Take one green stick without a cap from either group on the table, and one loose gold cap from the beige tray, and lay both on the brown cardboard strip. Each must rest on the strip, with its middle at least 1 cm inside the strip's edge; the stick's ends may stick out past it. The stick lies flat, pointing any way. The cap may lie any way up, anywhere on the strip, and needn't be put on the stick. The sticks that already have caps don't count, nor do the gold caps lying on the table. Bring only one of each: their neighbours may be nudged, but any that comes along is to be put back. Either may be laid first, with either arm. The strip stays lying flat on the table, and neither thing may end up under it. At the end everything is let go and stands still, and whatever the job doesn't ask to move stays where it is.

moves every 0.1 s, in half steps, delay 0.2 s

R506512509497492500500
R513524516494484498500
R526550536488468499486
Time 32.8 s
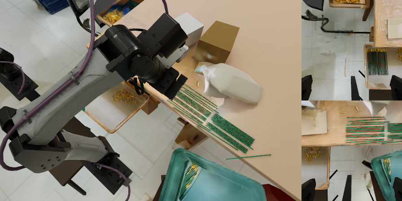C563 R510620330531588536576500435090 L377620441532587537577498436090

R536572550482454497486
R548592568478436497479
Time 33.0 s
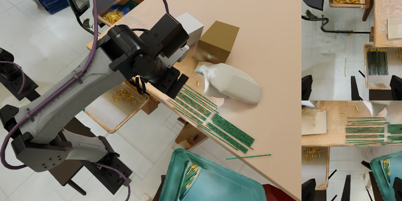C563 R511622331531588536578498437087 L377620441532587537577498436090

R553602581477422494486
R556606591477414494480
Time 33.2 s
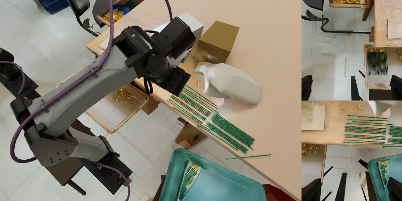C563 R515629334526591533583495445074 L377620441532587537577498436090

R555606592479410492487
R555600592479408492480
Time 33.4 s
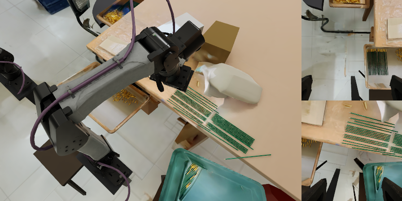C563 R519638339520593530592492461061 L377620441532587537577498436090

R558590595483406490486
R557586592483406490479
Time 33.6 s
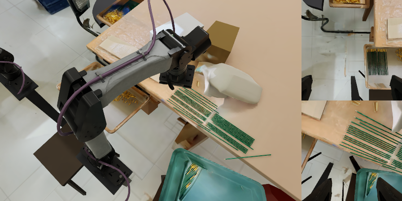C563 R524649345513596525598491481048 L377620441532587537577498436090

R552588586480408491486
R544590573476408493481
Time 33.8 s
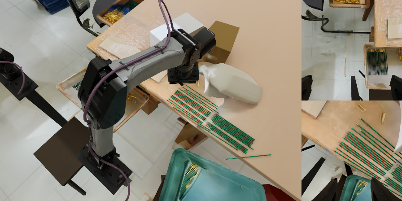C563 R530657353509597522599490503035 L377620441532587537577498436090

R538592564473410493488
R530594551473420496493
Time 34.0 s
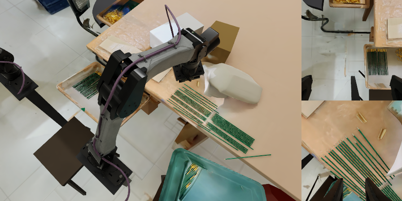C563 R535665360507598520596488524022 L377620441532587537577498436090

R524598542474428499500
R515588528474440502500
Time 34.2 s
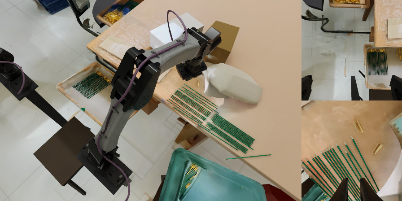C563 R540673367506599516589487544013 L377620441532587537577498436090

R507576517476448503500
R497554505480458503500
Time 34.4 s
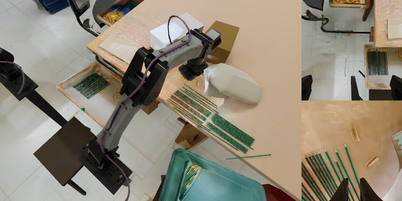C563 R543681371506599512580488558013 L377620441532587537577498436090

R491538499482468505500
R485520494487478505500
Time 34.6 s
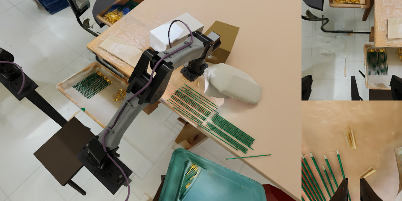C563 R545687374506599508573490567013 L377620441532587537577498436090

R483512493489486505500
R478510489490490507500
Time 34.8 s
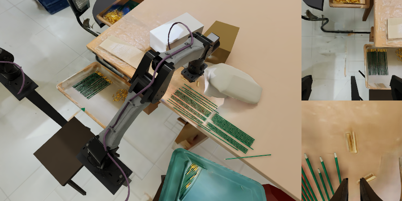C563 R546690374506600506569491572013 L377620441532587537577498436090

R478508489491492509500
R478508489491494509500
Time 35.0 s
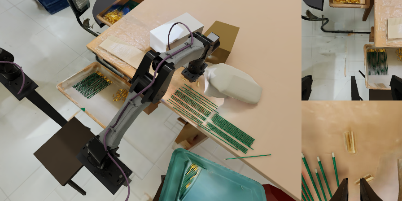C563 R547690375507600506567491574013 L377620441532587537577498436090

R480508491491494509500
R483508493493496507500
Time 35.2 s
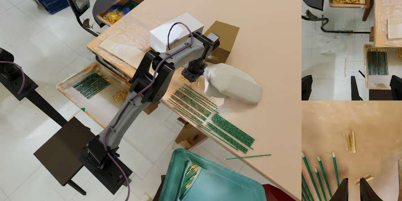C563 R546690374506600506566492575013 L377620441532587537577498436090

R487508494495496504500
R492506494
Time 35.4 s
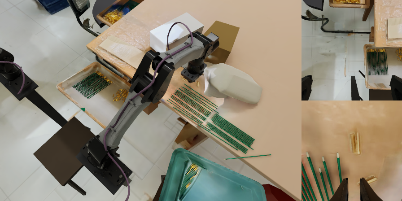C563 R545690374505600504565494575013 L377620441532587537577498436090

R496504495
R498502496
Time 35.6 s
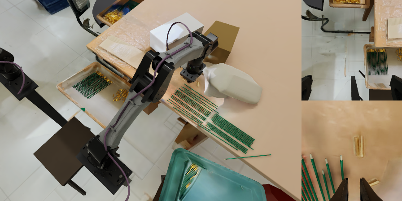C563 R544691374504600503565495576013 L377620441532587537577498436090

R498502496
hold
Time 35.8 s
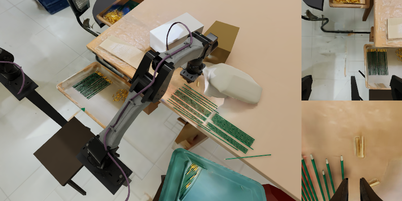C563 R544691374504600503564496577013 L377620441532587537577498436090

hold
hold
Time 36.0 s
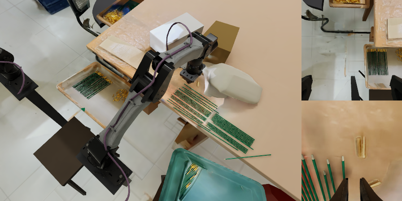C563 R544691373503600502564496577013 L377620441532587537577498436090

R503494502
R503494502
